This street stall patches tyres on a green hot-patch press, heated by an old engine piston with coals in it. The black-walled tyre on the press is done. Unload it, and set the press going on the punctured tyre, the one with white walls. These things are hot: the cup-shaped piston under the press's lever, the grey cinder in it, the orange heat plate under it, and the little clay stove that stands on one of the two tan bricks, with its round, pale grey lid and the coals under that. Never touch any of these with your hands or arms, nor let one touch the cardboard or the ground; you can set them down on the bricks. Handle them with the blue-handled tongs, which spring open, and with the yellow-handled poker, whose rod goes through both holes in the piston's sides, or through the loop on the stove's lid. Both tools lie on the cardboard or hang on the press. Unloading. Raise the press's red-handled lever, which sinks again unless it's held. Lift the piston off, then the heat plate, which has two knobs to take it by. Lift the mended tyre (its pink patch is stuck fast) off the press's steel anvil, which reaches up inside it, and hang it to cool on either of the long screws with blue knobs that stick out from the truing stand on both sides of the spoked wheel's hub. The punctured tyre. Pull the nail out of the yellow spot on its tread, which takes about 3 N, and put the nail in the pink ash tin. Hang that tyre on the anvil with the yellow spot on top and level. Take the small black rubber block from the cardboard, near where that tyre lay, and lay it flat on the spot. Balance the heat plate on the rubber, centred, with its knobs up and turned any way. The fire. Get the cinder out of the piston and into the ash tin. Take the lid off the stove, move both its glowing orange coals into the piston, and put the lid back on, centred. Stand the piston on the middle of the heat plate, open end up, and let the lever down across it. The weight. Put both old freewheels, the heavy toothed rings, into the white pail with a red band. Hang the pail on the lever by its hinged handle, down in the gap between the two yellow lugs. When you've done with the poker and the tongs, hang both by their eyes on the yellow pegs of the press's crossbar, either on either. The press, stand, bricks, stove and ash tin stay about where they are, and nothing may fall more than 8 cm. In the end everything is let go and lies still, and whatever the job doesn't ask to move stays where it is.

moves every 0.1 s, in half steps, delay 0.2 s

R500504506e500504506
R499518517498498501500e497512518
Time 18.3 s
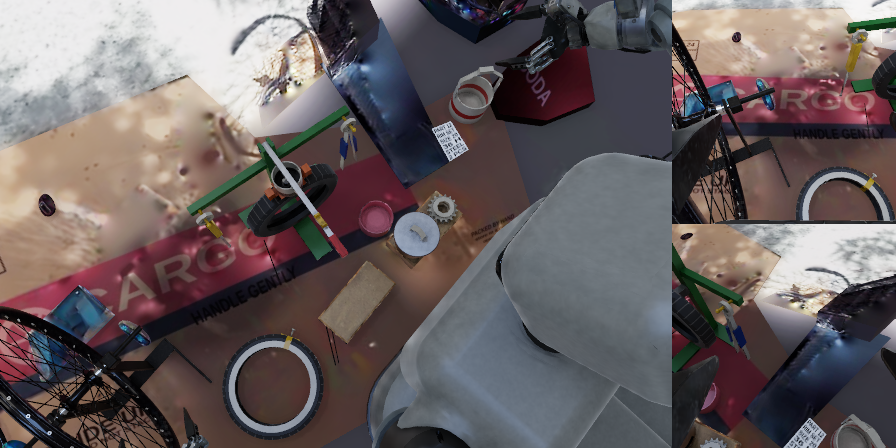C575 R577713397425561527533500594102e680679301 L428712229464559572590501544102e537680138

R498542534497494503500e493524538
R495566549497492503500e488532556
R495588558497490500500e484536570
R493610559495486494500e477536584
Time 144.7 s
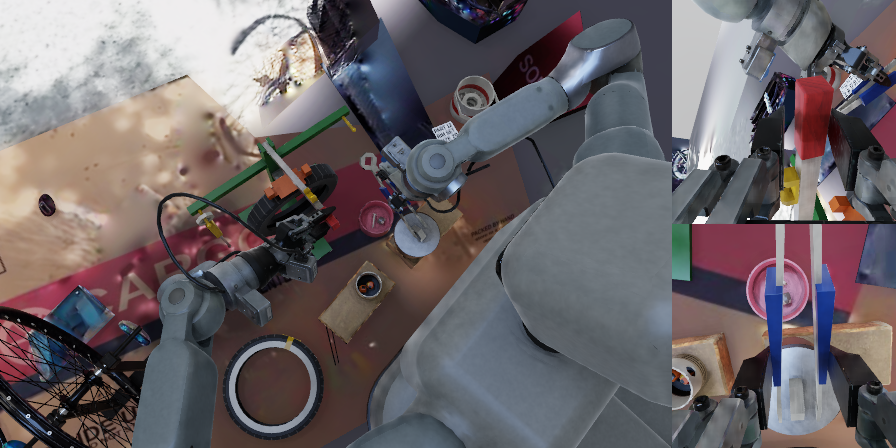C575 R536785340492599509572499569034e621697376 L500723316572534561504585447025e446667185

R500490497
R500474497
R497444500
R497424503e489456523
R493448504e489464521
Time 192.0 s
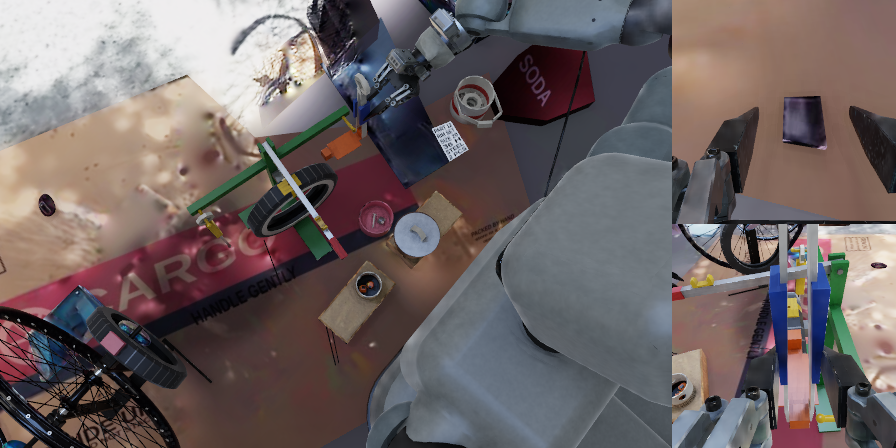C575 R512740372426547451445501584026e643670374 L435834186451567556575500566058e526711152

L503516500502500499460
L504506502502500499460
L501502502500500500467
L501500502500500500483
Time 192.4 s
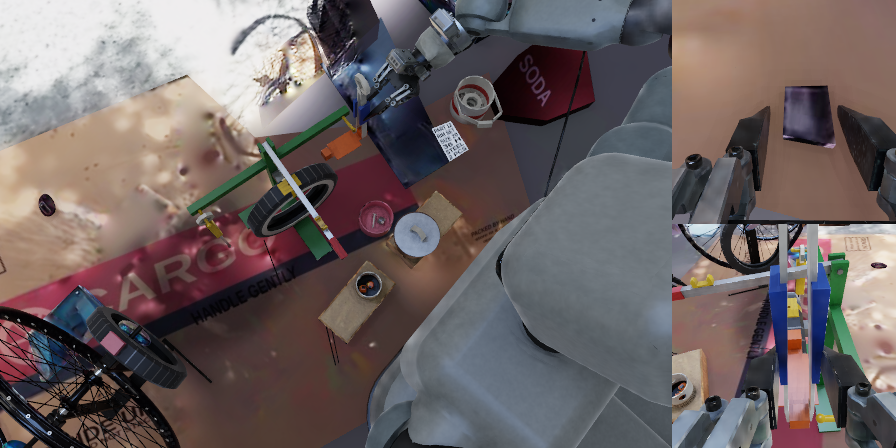C575 R512740372426547451445501584026e643670374 L434838186451567555575500566036e524715156

L501500502500500500483
L501500502500500500483
L501482502
L501462502
L500428500
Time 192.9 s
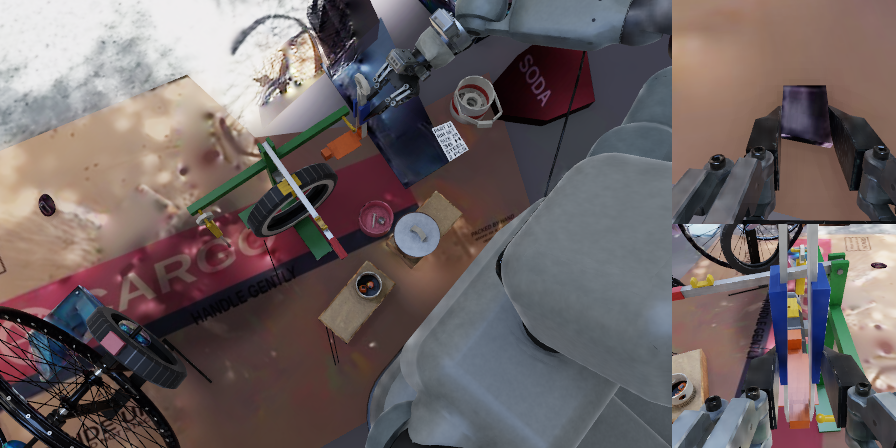C575 R512740372426547451445501584026e643670374 L434838186451567555575500567029e525714155

L497404503
L497436505
L501476507
L501496504
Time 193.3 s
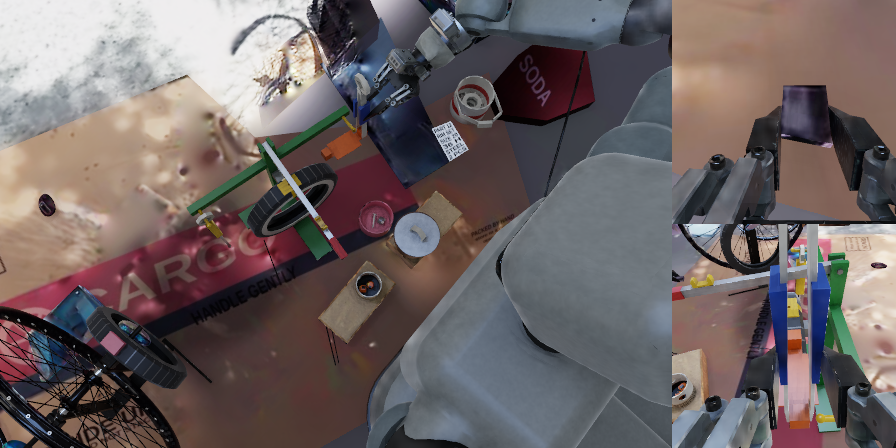C575 R512740372426547451445501584026e643670374 L434825185451567555574500567029e529706149

hold
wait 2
L500500516502502499490e498504501
L499504559507508499490e489516509
L498504622514518498490e475532520
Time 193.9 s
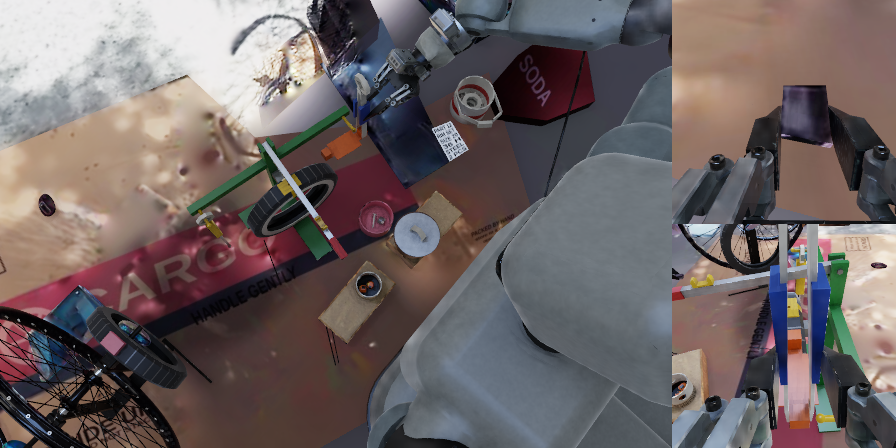C575 R512740372426547451445501584026e643670374 L435824186451567555575500566029e529705148

L498498680520528496490e463546530
L497484724524534495490e448556540
L500466755527542498490e436562551
L512444774528550499490e424562562
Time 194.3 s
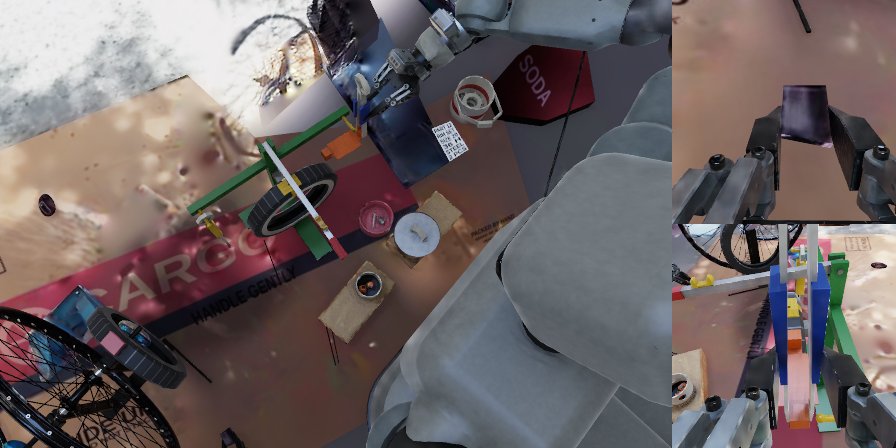C575 R512740372426547451445501584026e643670374 L435824213462562568583491555029e524711153

L520422775528554502490e415556569
L529400767527558506490e407548576
L539384748522560507490e401538581
L546374723518560511490e398524584
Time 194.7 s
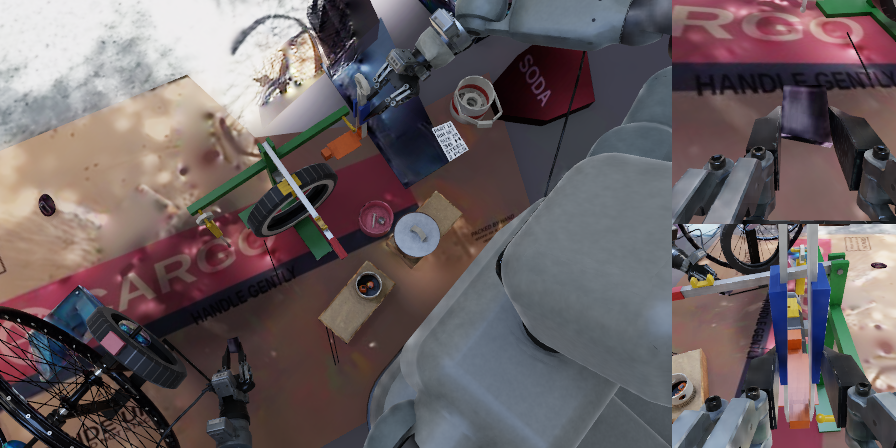C575 R512740372426547451445501584026e643670374 L439813266491548587596482520029e509722165

L550372690514558517490e398512581
L554378655510556518490e404500579
L551388622506552519490e410490573
L543400595502544520490e419480566
